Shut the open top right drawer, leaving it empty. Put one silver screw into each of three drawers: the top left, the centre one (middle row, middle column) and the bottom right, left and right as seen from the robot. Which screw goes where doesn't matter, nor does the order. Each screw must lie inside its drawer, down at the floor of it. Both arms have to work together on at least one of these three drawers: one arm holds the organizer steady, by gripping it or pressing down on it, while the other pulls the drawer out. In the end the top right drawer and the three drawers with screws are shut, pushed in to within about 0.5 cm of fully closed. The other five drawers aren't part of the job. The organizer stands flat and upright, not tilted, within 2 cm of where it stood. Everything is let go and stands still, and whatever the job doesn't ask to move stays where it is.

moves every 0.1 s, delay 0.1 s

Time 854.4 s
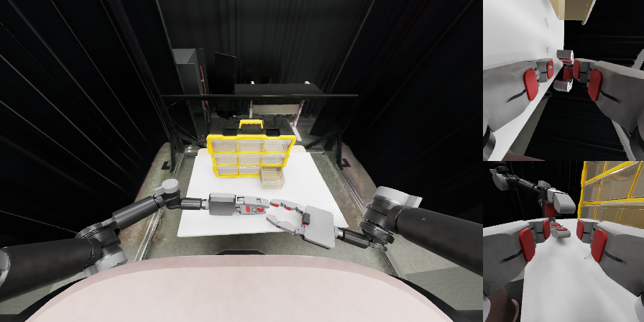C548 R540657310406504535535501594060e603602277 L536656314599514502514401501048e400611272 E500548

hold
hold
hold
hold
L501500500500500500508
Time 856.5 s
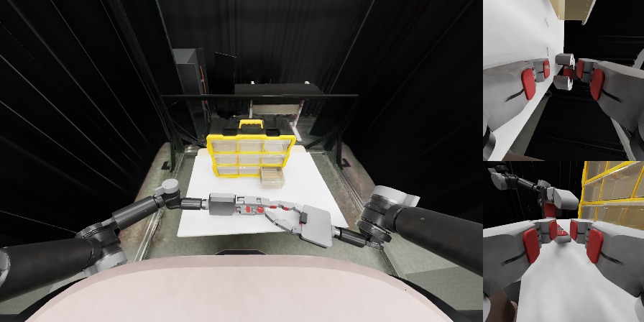C548 R536657311406504535535501594034e600602277 L536656314599514502514401501062e400611272 E500548

R494500501500500500487
R493500502500500500489
R493500502
R494500502
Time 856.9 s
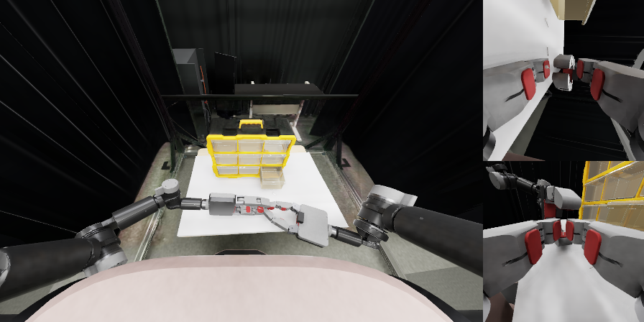C548 R533657312406504535535501594023e598601278 L536656314599514502514401501062e400611272 E500548

R494500502
R496500502
R497500502
R496500502
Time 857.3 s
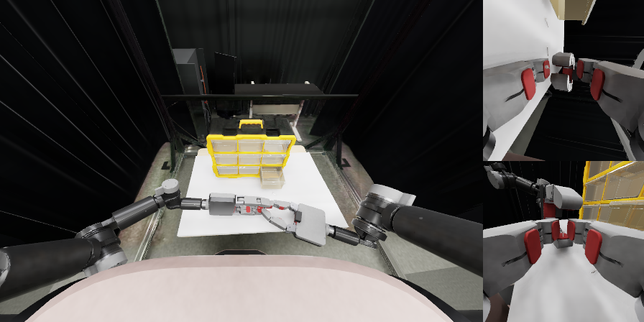C548 R532657313406504535535501594022e597601278 L536656314599514502514401501062e400611272 E500548

R495500501
R496500501
R496500501
R496500501
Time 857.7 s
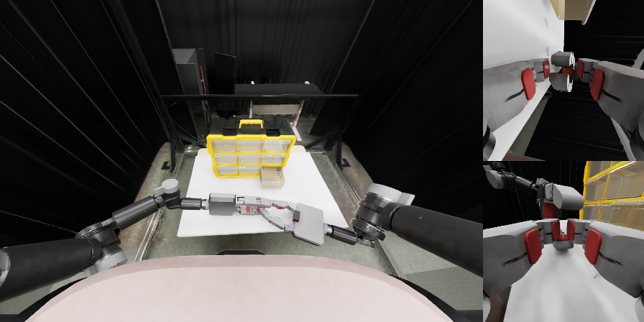C548 R530657313406504535535501594022e596600278 L536656314599514502514401501062e400611272 E500548

R497501501
R498501501
R498500501
R497500501
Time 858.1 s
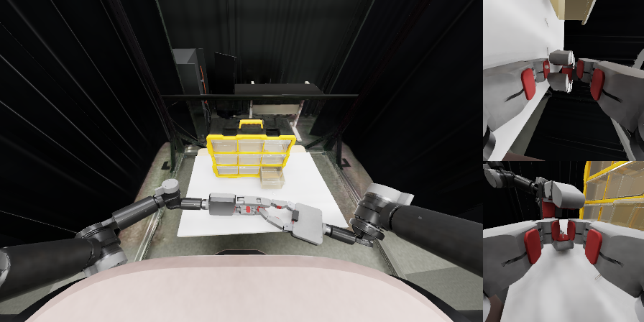C548 R529658314406504535535501594022e595600278 L536656314599514502514401501062e400611272 E500548

R497500501
R498500501
R498500501
R498500501
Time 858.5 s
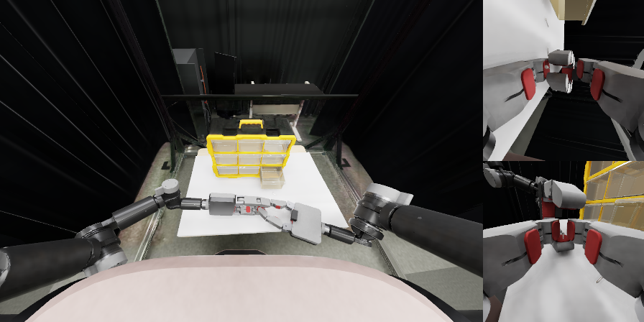C548 R528658314407504535535501594022e595600278 L536656314599515502514401501062e400611272 E500548

R498500501
R498500501
R498500501
R497500501
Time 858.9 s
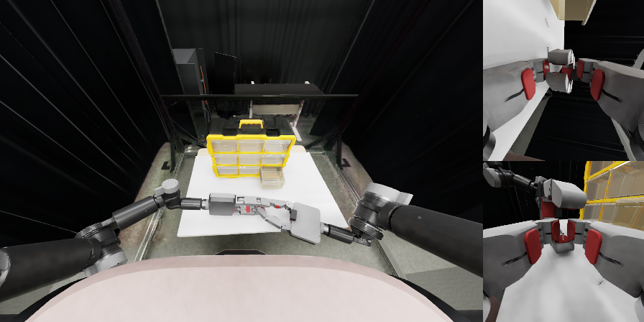C548 R527658315407504535535501594022e594600278 L536656314599515502515401501062e400611272 E500548

R497500501
hold
hold
hold
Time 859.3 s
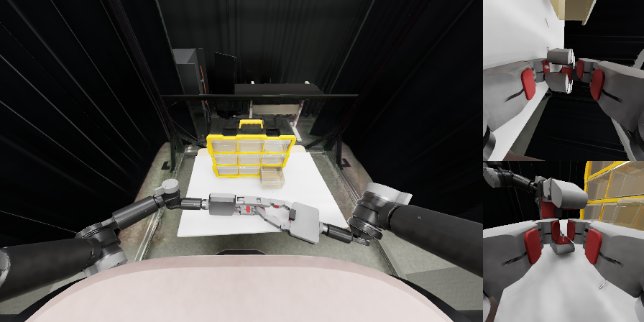C548 R526658315406504535535501594022e594599278 L536656314599515502515401501062e400611272 E500548

hold
R500501500
R500502500
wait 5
R500500500500500500488
R500500500500500500488
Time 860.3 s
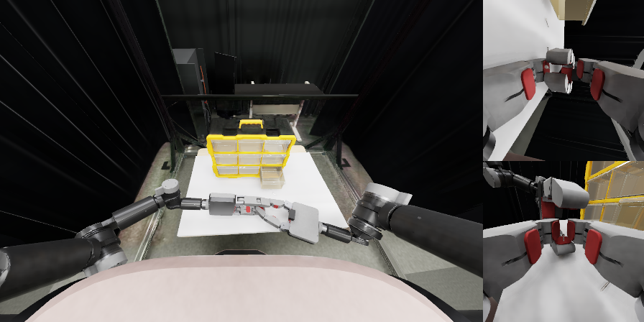C548 R526658315406504535535501594017e594600278 L536656314599515502515401501062e400611272 E500548

hold
hold
hold
hold
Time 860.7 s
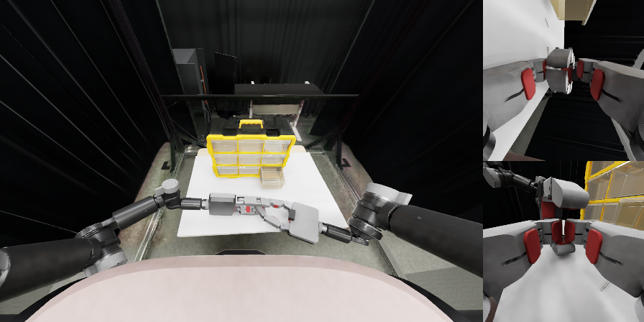C548 R526658315406504535535501594010e594600278 L536656314599515502515401501063e400611272 E500548

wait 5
R501500500
R502500499
R502500499
R502500500
R502500500
R502500500
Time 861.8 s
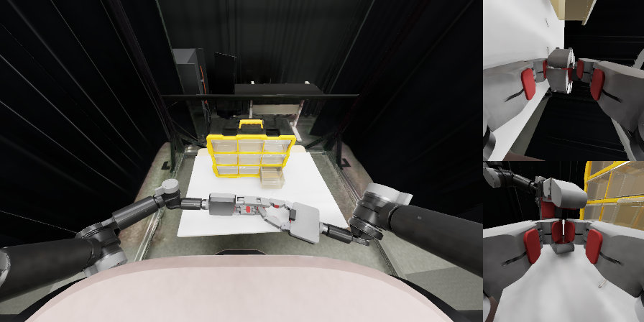C548 R527658315406504535535501594009e594600278 L536656314599515502515401501063e400611272 E500548

R502500500
R502500500
R502499500
hold
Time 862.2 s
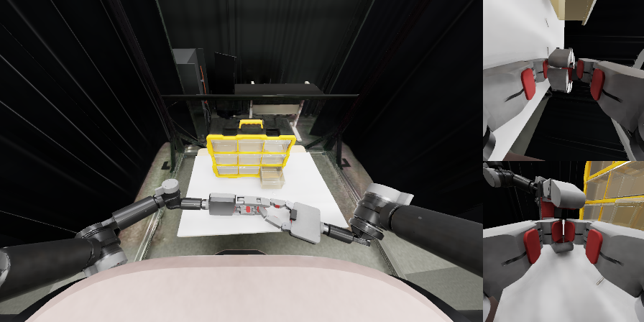C548 R528657315406504535535501594009e595600278 L536656314599515502515401501062e400611272 E500548

hold
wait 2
R501501500
R502501500
R502500500
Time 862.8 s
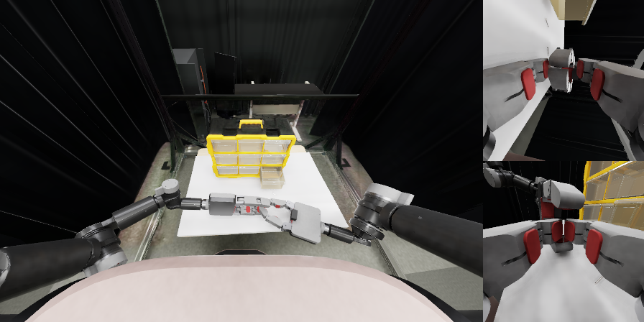C548 R528658315406504535535501594009e595600278 L536656314599515502515401501062e400611272 E500548

R502500500
hold
hold
hold
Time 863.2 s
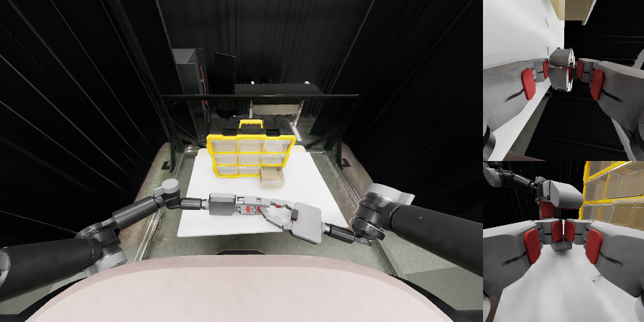C548 R529658315406504535535501594009e596600278 L536656314599515502515401501062e400611272 E500548

hold
R500500500500500500506
R500500500500500500506
hold
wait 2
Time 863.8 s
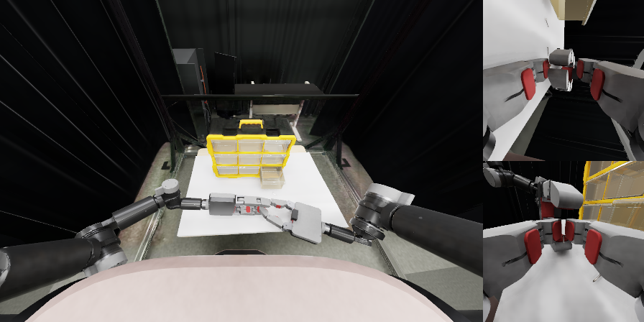C548 R529658315406504535535501594014e596600278 L536656314599515502515401501062e400611272 E500548

hold
hold
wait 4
R500501500500500500505
R500500500500500500505
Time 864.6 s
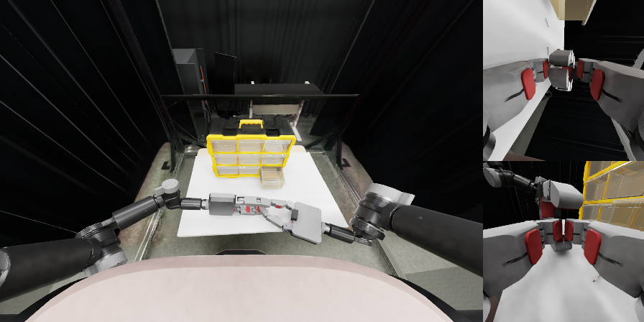C548 R529658315406504535535501594016e596600278 L536656314599515502515401501062e400611272 E500548

hold
hold
hold
hold
R500500500500500500505
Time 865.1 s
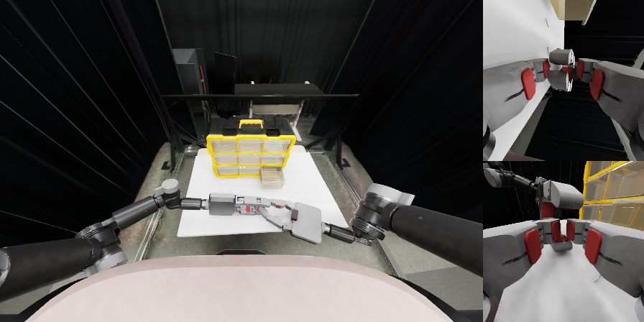C548 R529658315406504535535501594019e596600278 L536656314599515502515401501062e400611272 E500548

R500500500500500500506
hold
hold
hold
